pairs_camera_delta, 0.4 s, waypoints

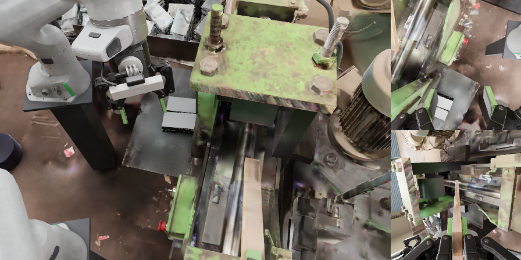R 86 199 486, 24 -33 91, -14 92 37, 13. L -104 -32 666, 11 74 66, -95 27 -15, 74. Camera 974, 0 -49 -87

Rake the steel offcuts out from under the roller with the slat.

R: position x=-57 y=+14 z=-9 rotation rx=+6.3 ry=+3.3 rz=-2.1 grip=-13 | L: position x=+0 y=+0 z=+0 rotation rx=+0.0 ry=+0.0 rz=-0.1 grip=+1
